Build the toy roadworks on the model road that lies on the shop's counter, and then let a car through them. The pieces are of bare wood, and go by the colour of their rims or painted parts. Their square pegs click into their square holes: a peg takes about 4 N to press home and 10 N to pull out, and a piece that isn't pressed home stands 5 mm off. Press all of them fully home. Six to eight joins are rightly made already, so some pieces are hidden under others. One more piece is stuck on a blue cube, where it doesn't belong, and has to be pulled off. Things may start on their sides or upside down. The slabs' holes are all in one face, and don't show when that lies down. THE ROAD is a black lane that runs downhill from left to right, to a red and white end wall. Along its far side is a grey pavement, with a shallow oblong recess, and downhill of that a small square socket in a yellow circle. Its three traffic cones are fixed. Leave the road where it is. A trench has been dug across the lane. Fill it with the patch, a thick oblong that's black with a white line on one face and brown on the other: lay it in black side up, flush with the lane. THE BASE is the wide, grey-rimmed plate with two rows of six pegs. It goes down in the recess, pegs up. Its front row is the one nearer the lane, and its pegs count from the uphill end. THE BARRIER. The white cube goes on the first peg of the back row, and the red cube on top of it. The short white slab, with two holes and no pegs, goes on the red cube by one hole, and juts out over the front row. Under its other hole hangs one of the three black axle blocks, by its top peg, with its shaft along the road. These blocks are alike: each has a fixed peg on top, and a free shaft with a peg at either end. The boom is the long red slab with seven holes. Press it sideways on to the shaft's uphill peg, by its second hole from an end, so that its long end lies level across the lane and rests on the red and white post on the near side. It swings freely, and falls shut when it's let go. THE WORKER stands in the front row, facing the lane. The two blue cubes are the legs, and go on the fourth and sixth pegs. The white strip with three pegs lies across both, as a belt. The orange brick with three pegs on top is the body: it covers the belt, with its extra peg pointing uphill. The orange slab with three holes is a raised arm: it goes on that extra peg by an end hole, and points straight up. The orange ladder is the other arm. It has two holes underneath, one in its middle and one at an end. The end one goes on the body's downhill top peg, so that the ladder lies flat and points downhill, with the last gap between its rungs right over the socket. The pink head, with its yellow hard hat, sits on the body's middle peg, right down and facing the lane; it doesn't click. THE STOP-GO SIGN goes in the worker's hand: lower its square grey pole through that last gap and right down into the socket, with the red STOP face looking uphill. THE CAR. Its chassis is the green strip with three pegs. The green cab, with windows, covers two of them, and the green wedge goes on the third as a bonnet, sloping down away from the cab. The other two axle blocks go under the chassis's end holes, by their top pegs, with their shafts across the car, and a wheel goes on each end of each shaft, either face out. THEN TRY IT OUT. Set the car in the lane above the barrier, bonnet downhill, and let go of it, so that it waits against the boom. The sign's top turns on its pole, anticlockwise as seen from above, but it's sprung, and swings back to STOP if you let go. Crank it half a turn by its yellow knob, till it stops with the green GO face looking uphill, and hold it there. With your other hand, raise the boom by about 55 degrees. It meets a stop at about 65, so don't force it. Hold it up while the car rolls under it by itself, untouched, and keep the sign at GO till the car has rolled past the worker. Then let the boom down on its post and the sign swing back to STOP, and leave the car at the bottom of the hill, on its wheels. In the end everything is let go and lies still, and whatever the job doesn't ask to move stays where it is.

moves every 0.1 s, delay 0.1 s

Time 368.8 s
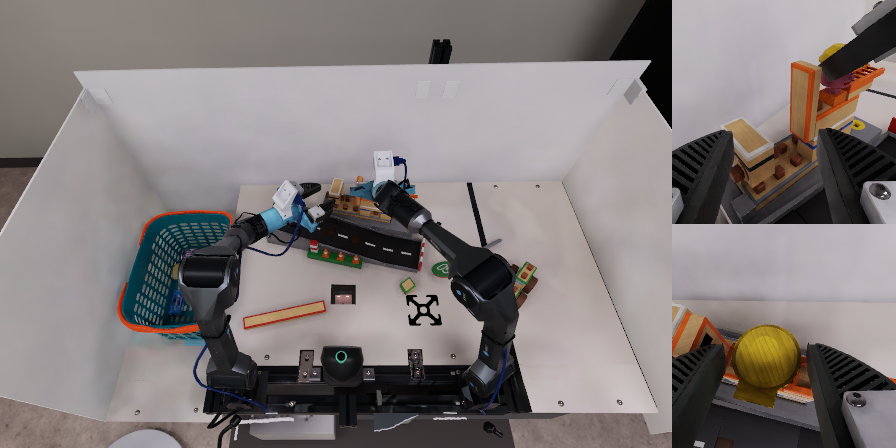C557 R525710418498570572600500503057 L490712413578517560561501421056

R501502500
R501502500
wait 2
R501492495 L494493506501496501500
R501482491 L487486512503491503500
R498468484499499499500 L476476518505485506500
R497455477498497498500 L468467522507480507500
R488468473496492496500 L464464519507479508500
R481487472494487494500 L463464516507479507500
R481502476493488494500 L470471511505483506500
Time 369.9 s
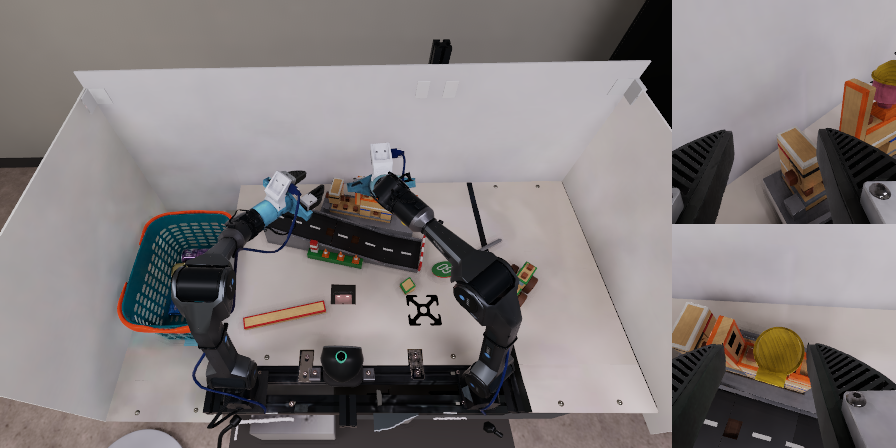C557 R523699412497571571600496508057 L479703419562518576576511436056

R479511478492487493500 L470473507504484505500
R478513478492486493500 L469472504503484505500
R479514480493486493500 L471473503503485504500
R478517479492485493500 L469472499502484504500
R478518479492485493500 L468472496501483503500
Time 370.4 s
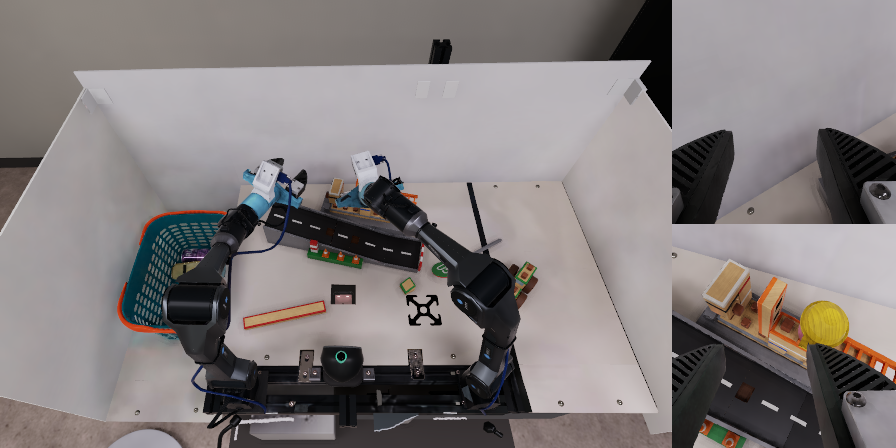C557 R514703404491577563596489527057 L466693422542518589588518455056

R480517479493486493500 L468473494501484503500
R479517479493485493500 L467474489500484502500
R479518478493485493500 L466474486499484502500
R480518478493485494500 L467475484498484501500
R480518477493485494500 L468478479497484500500
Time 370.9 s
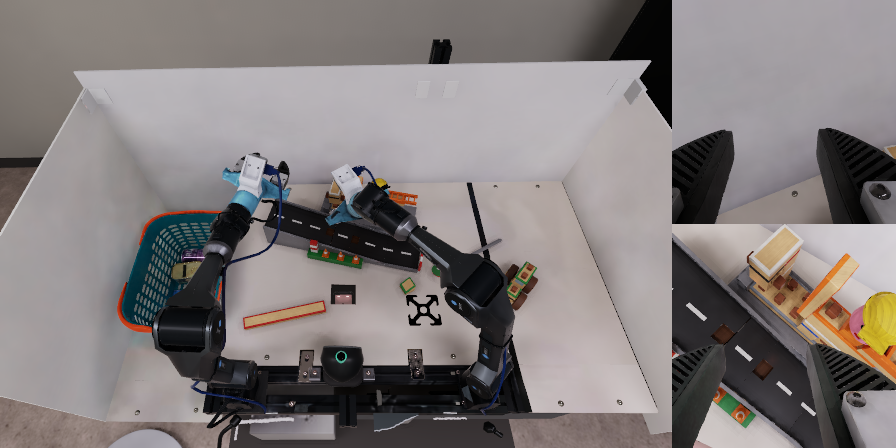C557 R505709397486582555587483547057 L452683419520519596595521476056

R481517476493484494500 L468480475496485499500
R481518475493484494500 L468481472496485499500
R481518475493484495500 L470486467494486498500
R481518474493484495500 L472492463491488498500
R482519474493484495500 L475495460490489497500
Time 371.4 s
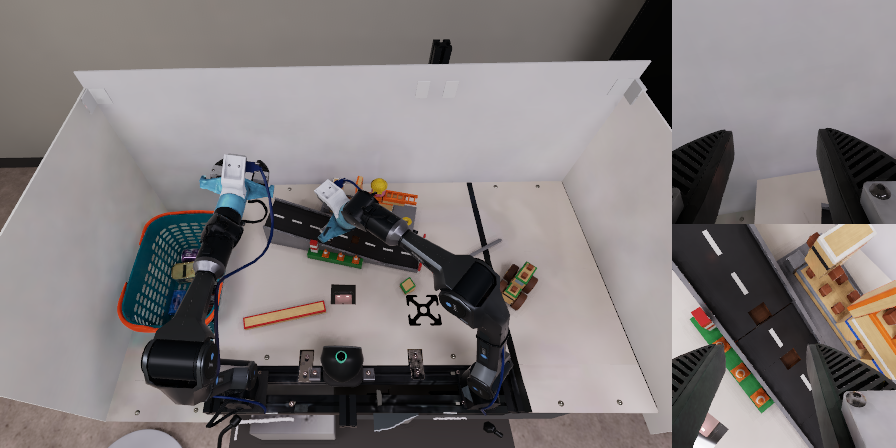C557 R497715389481587546573481566057 L439675408499524597598518497056

R489515480494489496500 L484496472493493498500
R489515479494489496500 L487497470493494497500
R488516477494488495500 L488498465493494497500
R486518474494485495500 L487499458491493496500
R489515479495488496500 L490499468494495497500
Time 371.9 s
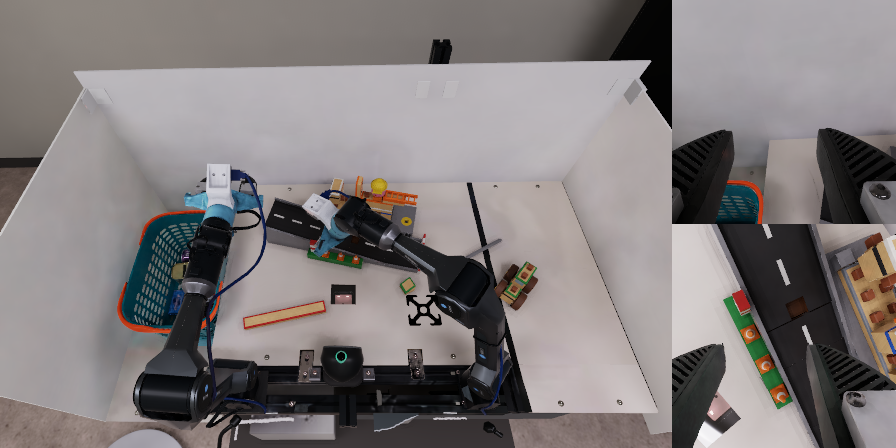C557 R491720382479590538560481578057 L433675394490535593599512506056

R490514478495488497500 L494502468493496497500
R489516476494487496500 L498504464492498496500
R487518473494485496500 L498506456490498495500
R490515478494489497500 L499504467493499496500
R489517474494487496500 L502505467493500496500
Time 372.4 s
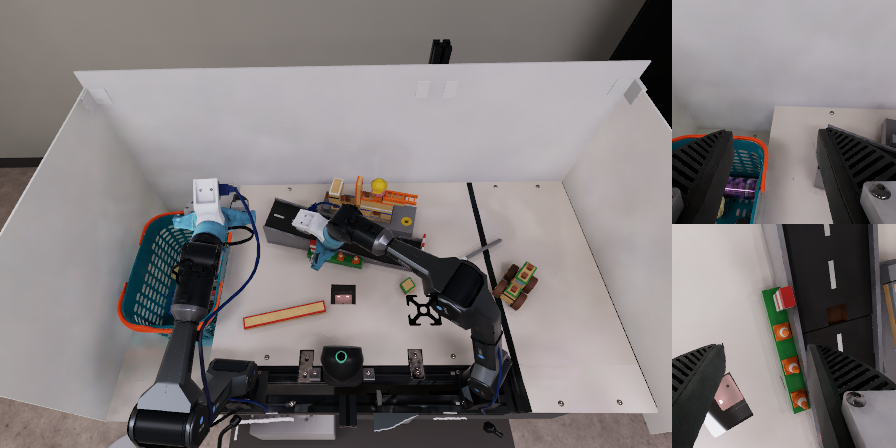C557 R486724375476592530544483588057 L431676379487546588599506511056

R487519470493484496500 L503506464492501497500
R488518471494484496500 L503506467493501497500
R487520466493482496500 L504505470493501498500
R486522463493480496500 L504505473494502498500
R490518469494484497500 L503503480496502499500
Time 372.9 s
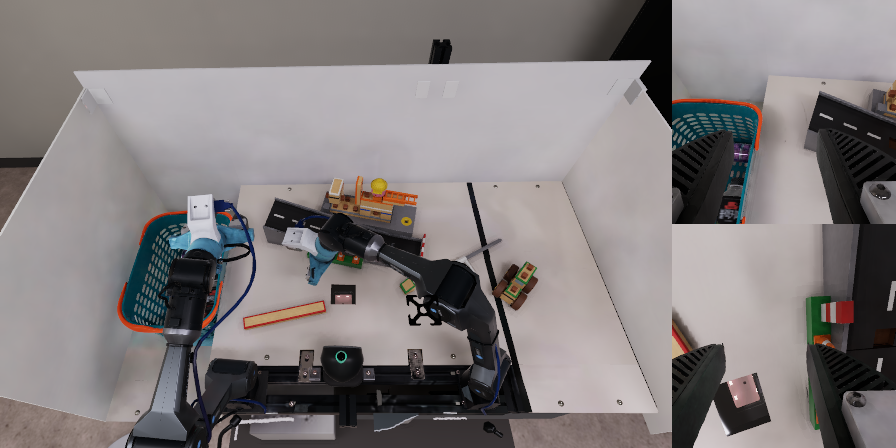C557 R481730366475595520524486596057 L432679367491555583599502510056

R489520467493483497500 L502500488
R488522464493481497500 L501499495
R491518470494484498500 L499498498
R492519469494485498500 L499498498
R493517472494487499500 L499498498
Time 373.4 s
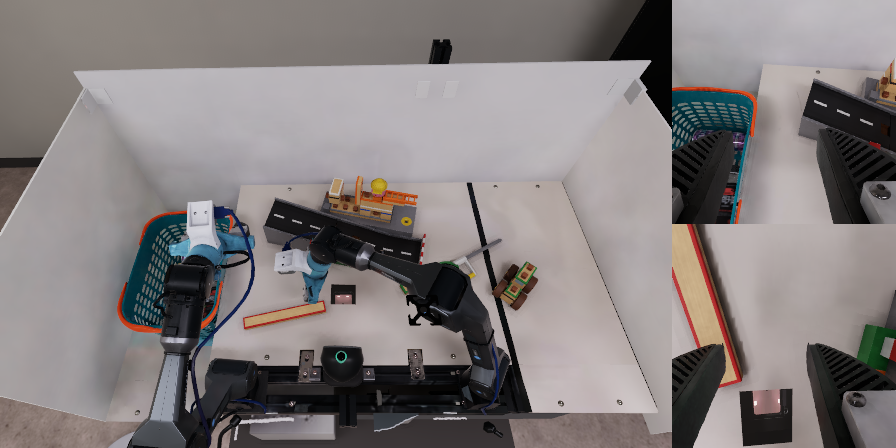C557 R476737355475596508500492600057 L433680364493557582600500508056

R492516474495487499500 L499498498
R492515476495488500500 L498498499
R495510483496492500500 L498499500
R496510486497495501500
R497510488497496501500
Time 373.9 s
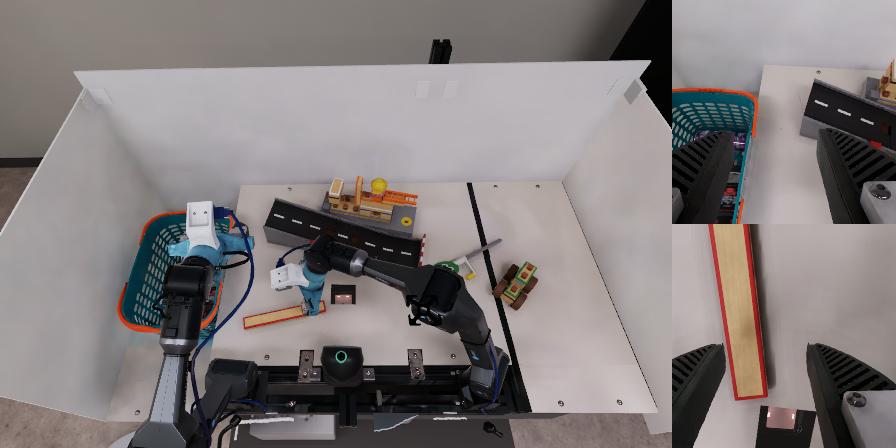C557 R474742348476597500486496599057 L433679363493557582600501508056

R497510488498496501500
R498509488497496500500
R498509489497496500500
R498510489497496500500
R498510489497496500500
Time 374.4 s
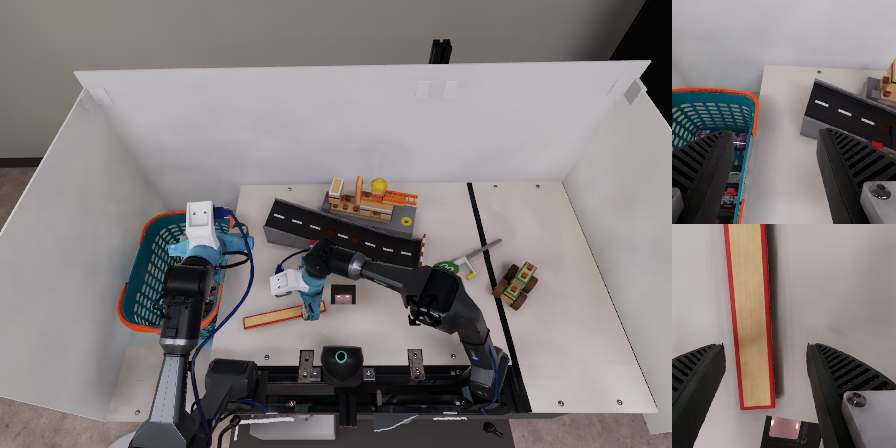C557 R473745345476597498481497598057 L433679363493557582600501508056

R498507491498497500500
R499505492
R499503494
R500502495
R500502495
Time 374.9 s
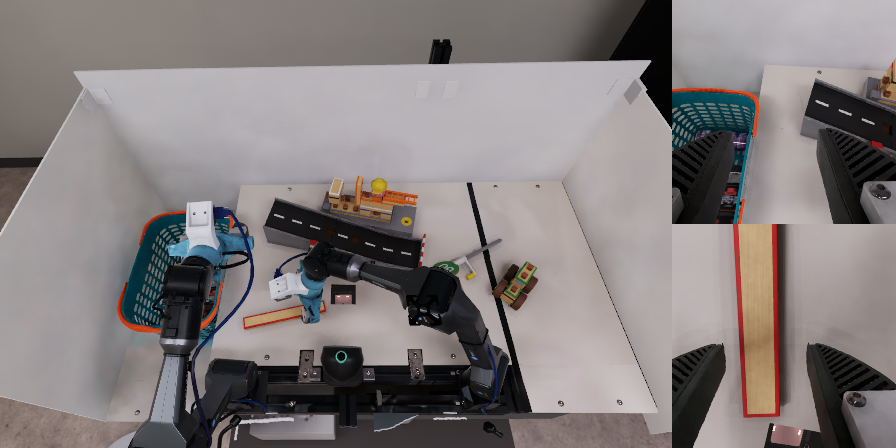C557 R473746344476597497478498598057 L433679363493557582600501508056

R500502495
R500501496
R499500497
hold
hold
hold
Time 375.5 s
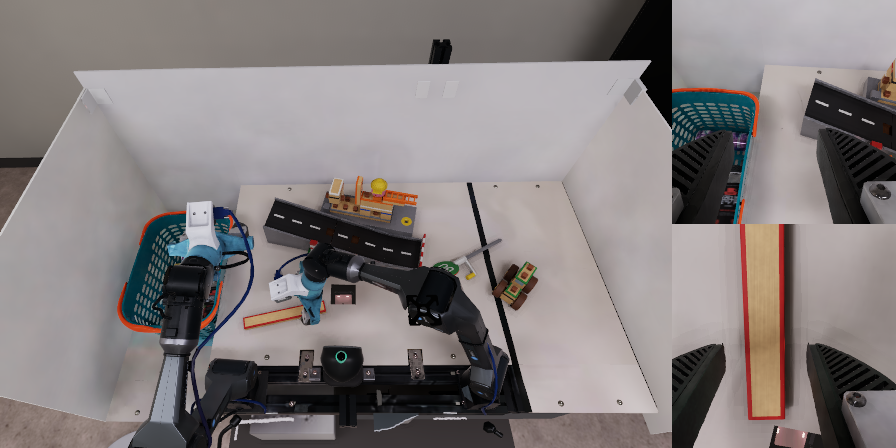C557 R472747343476597495478499597057 L433679363493557582600501508056

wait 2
R500505499
R499509499
R499512499
R499509499
R499509500
R499508500
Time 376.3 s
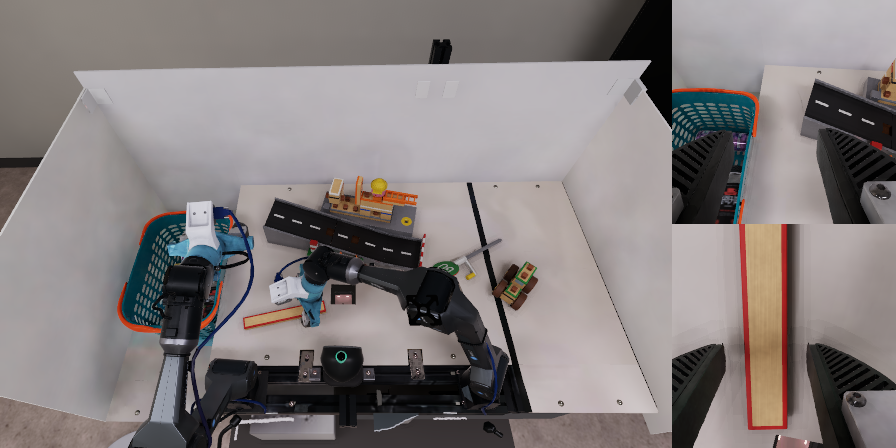C557 R472750342476597495478499597057 L433679363493557582600501508056

R499509500
R499510500
R499508500
R499505500
R499503500
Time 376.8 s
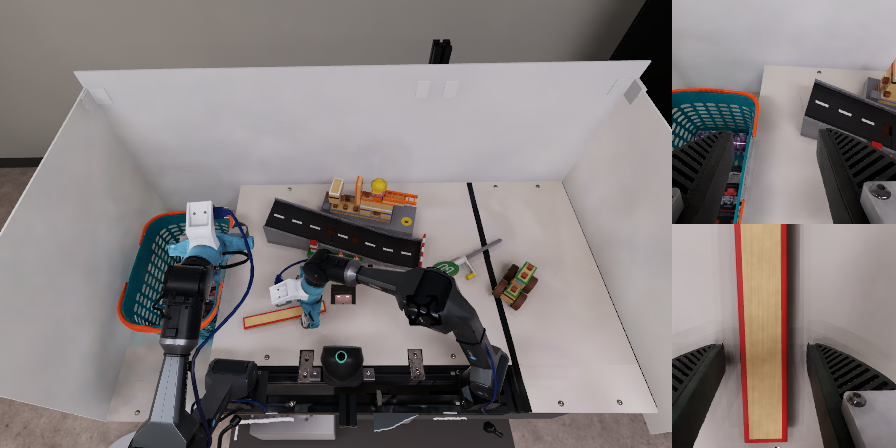C557 R472753342476597495478499597057 L433679363493557582600501508056

R500502500
R500501500
hold
R500501499499500500460
R500501499499500500460
R500501500500500500460
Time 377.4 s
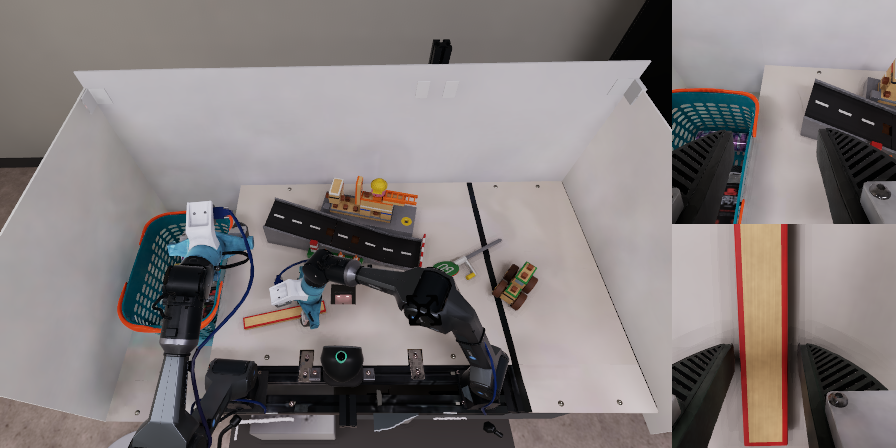C557 R472753342476597495478500597031 L433679363493557582600501508056

R501500501500500500470
R501500501500500500470
R501500501500500500470
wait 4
R500490500 L499495493504503506489
R500480501500501501490 L499490487507507512489
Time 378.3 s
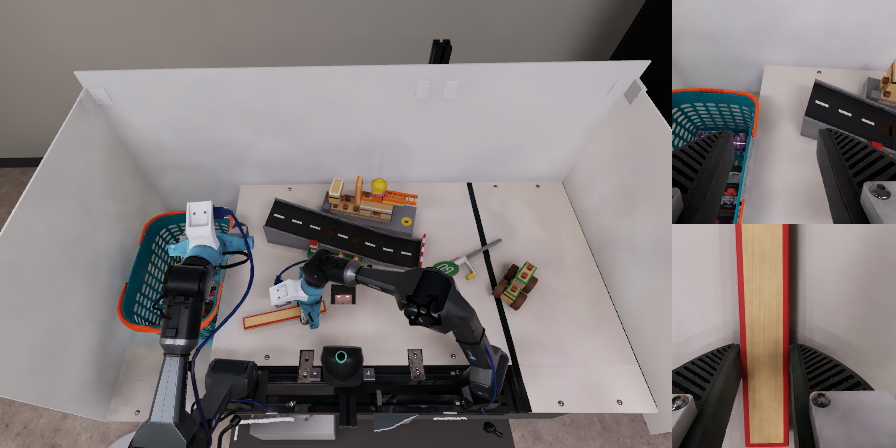C557 R472753342476597495478500597031 L433679363493557582600501508054

R503470509497504504490 L497487484510508516493
R505459518495507508490 L496487485510509518500
R505459521495508509490 L495490489508506514500
R507459527495510512490 L495491491509506514500
R509461529494511513490 L495493492508505515500
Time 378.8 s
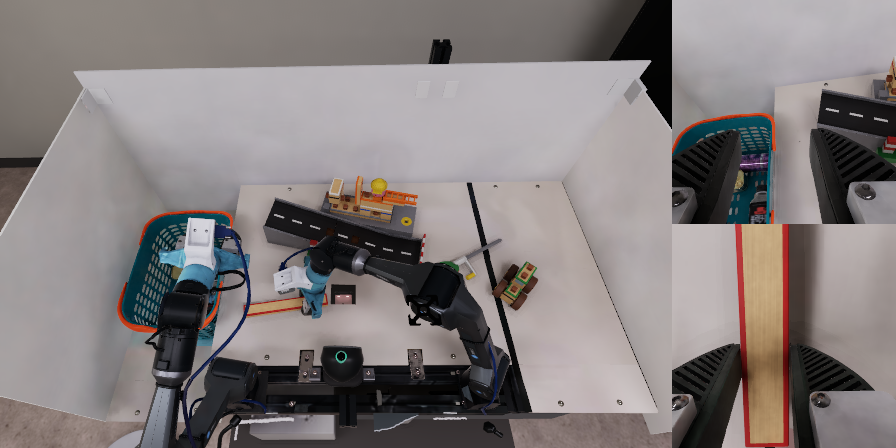C557 R473745346470595491484504599031 L432674357492544589598520500046

R509465527494510512490 L496493493508505514500
R512467528494510513490 L495493493508504515500
R514467528495510513490 L495493494509504516500
R513469526496510513490 L495494495508503515500
R513468528497511513490 L495495496508502516500
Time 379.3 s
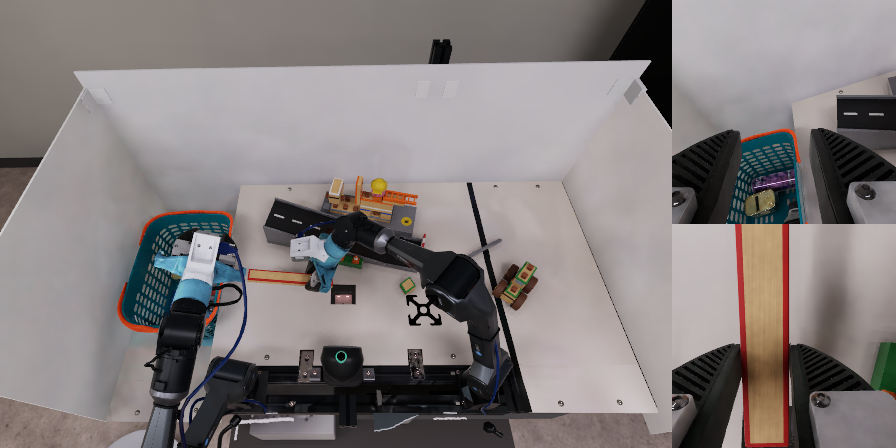C557 R477735358453588490497510599031 L430672354491532594592539496046

R514467530498511514490 L495495497508502516500
R513468530499511514490 L497496497508502515500
R514469531500511514490 L498496499508502516500
R514470530501511513490 L497497500509501519500
R509476520501508509490 L498499502509501521500
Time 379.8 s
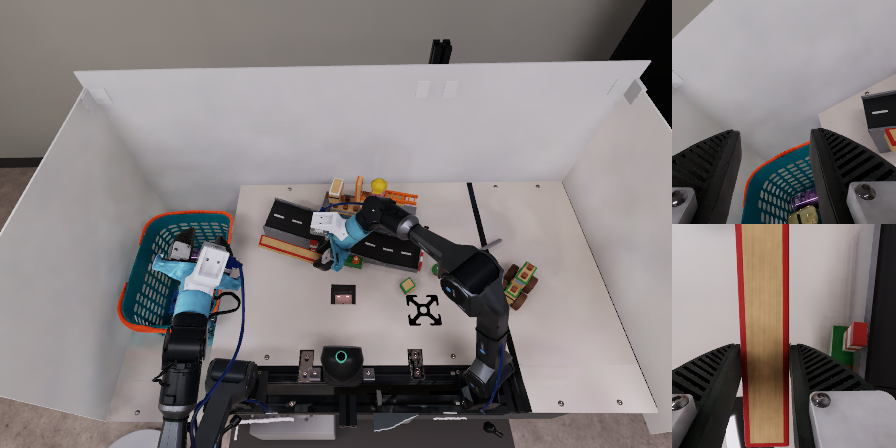C557 R483726370439579494510515598031 L428670353487519597580560499046

R504482512502505506490 L500500503509502522500
R500487504502502503490 L503502506508502523500
R499489501 L504504508508502524500
R499489501 L507507510507503524500
R499489501 L510510511505503524500
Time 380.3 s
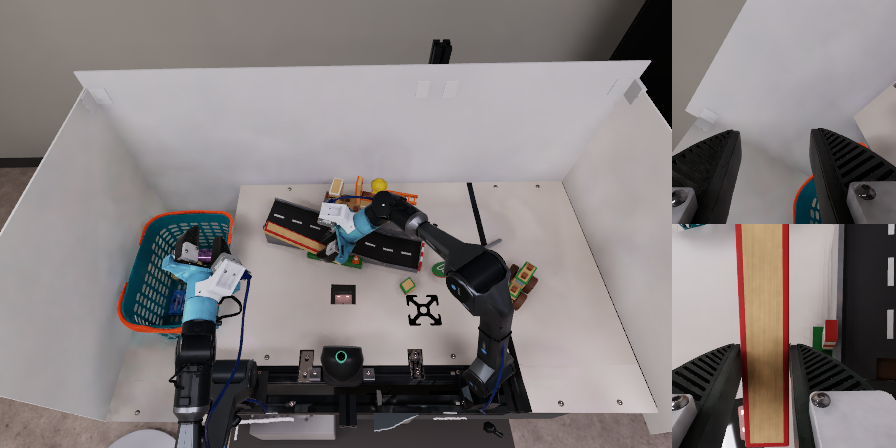C557 R485724373435576498514515598031 L428672355487504599558582504046

R499491501 L513515513503505524500
R499493501 L516519515502506525500
R499496501 L520526518500508524500
R500497501 L523530519498510523500
R500498501 L526532517496512521500
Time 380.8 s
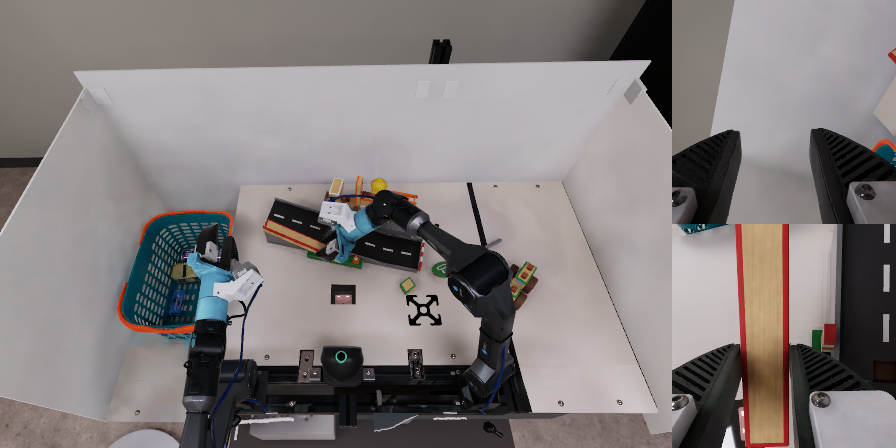C557 R485722373434575499514514598031 L433680361496498600528596503046

R500498501 L528533516495513520500
L522524511496510513500
L523524509495512512500
L527527508494514512500
L522523507495512509500
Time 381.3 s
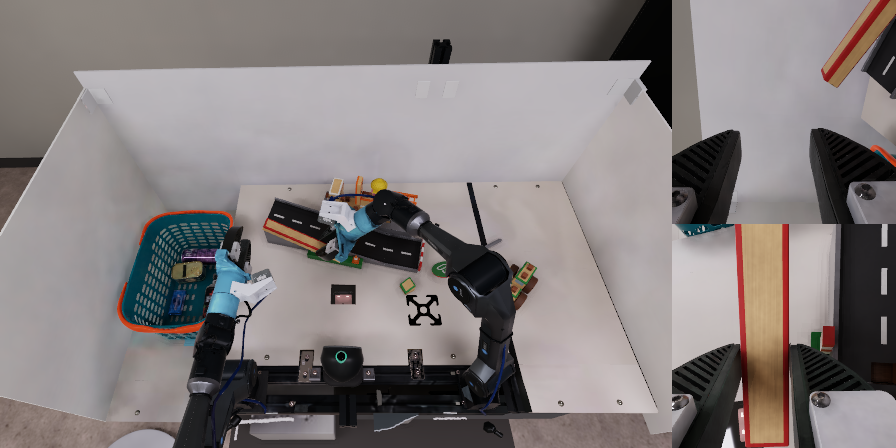C557 R484721374434575499514514598031 L442691366510505599504600495046

L525525505494514510500
L528527505494516510500
L534529504493519512500
L536530502493520513500
L535527500494520514500
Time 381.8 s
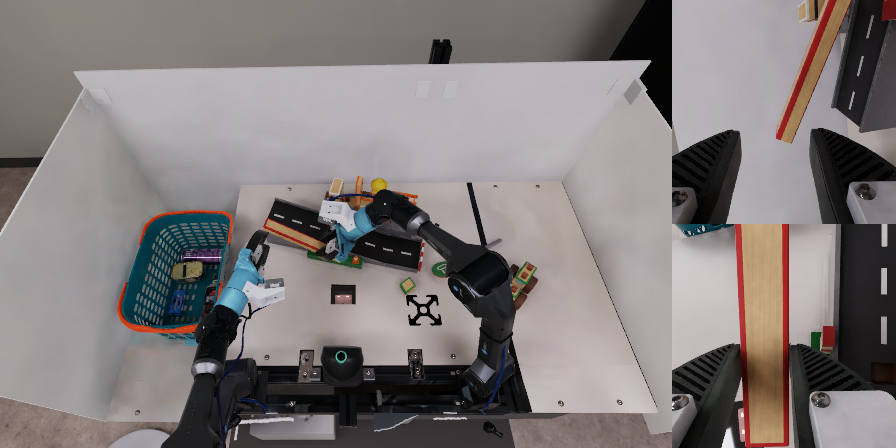C557 R484721374434575499514514598031 L454701369530515594485598489046

L532524500495519514500
L523515500497514510500
L521509500499512508500
L519507500500511508500
L519507500500511508500
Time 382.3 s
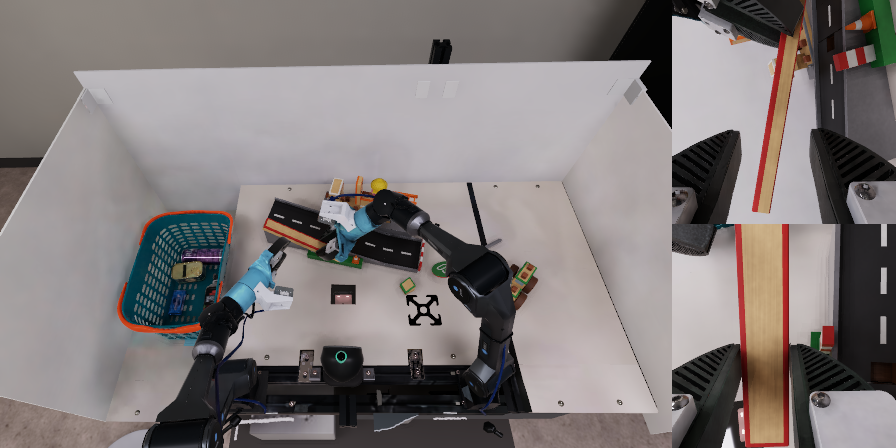C557 R485721374434575499514514598031 L465709368546526585468594488046

L516507500500509507500
L513505500500508505500
L511504501500507505500
L510503501500506504500
L510503501500506505500
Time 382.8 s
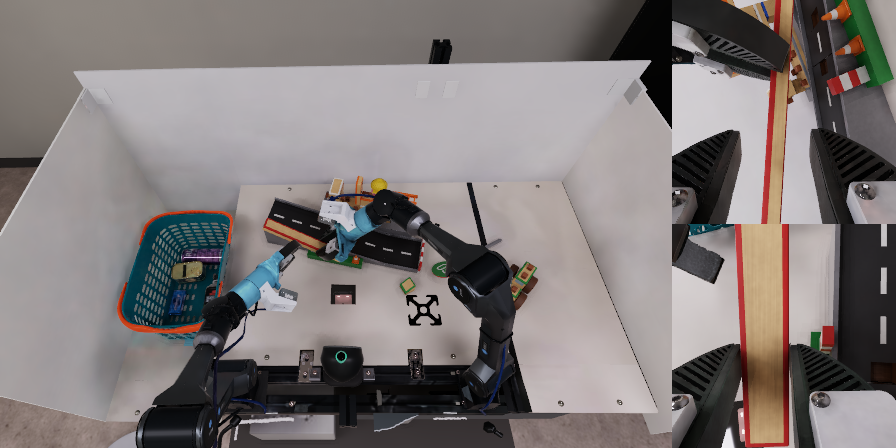C557 R485721374434575499514514598031 L470711368554530579459591493046

L510503500500506504500
L508503501500505504500
L505502501500503502500
L503501501
L502500501
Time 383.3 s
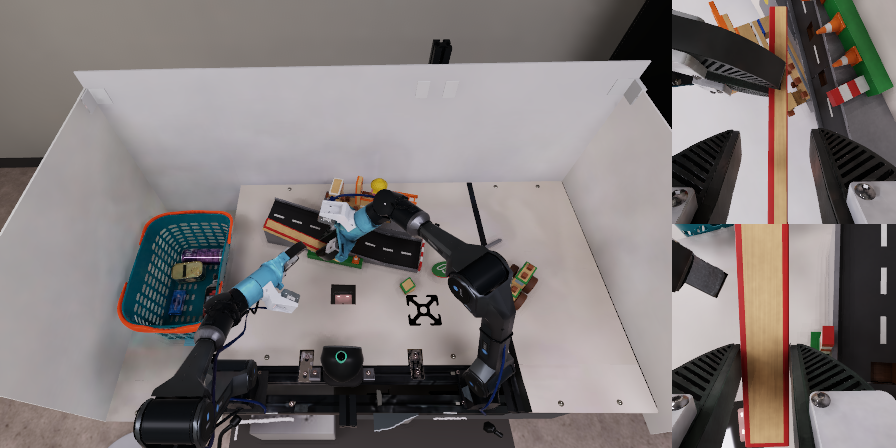C557 R485721374434575499514514598031 L473712367557533575455589496046

L501500502
L501500502
L501500502
hold
hold
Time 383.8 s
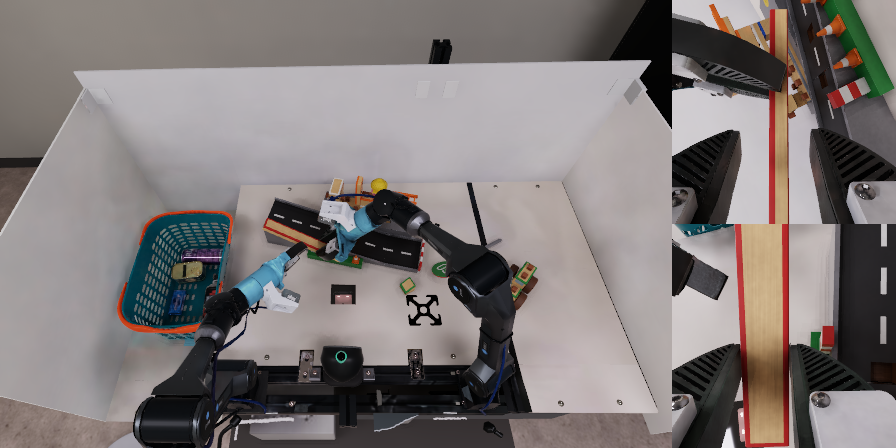C557 R485721374434575499514514598031 L474712367558533575454589496046

hold
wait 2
L503504505
L508507510
L510508514
L509506514
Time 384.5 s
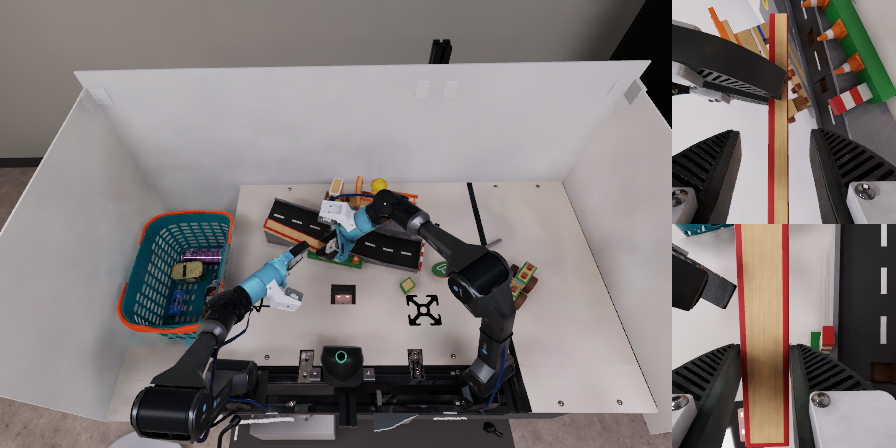C557 R485721374434575499514514598031 L476714369558534574455589495046

L507505513
L505502509
L504502508
L504502507
L504502507
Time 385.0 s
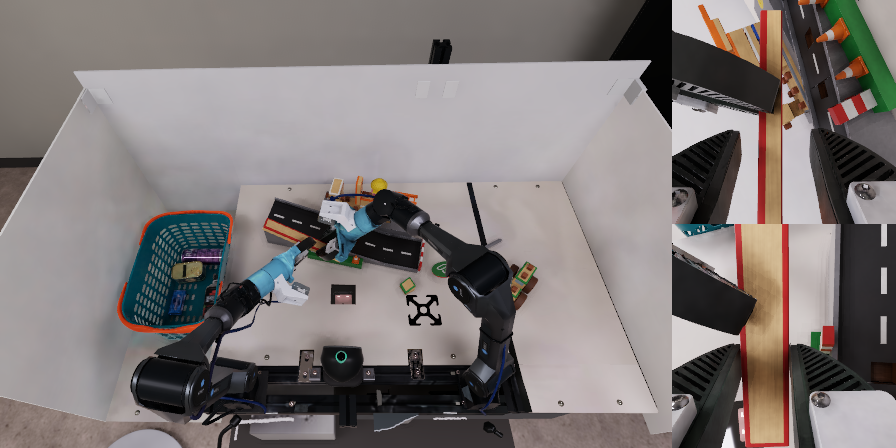C557 R485721374434575499514514598031 L479717374558534574454589494046

L504501507
L504501506
L503500504
hold
hold
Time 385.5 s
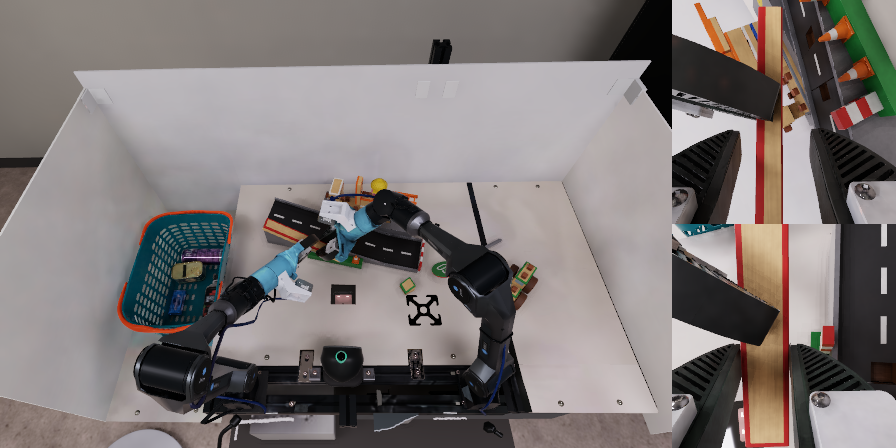C557 R485721374434575499514514598031 L480718376558534574454589494046

hold
hold
L499500500501500499460
L500500500501500499460
L500500499500500499467
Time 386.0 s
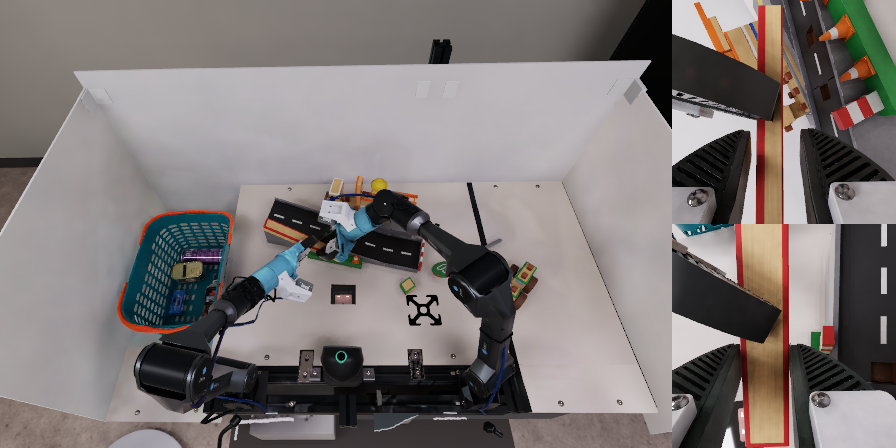C557 R485721374434575499514514598031 L481717376558533574455589496016

L499502498499500500485
L499502499499500500485
L499502498499500500485
L500502498
L500501498
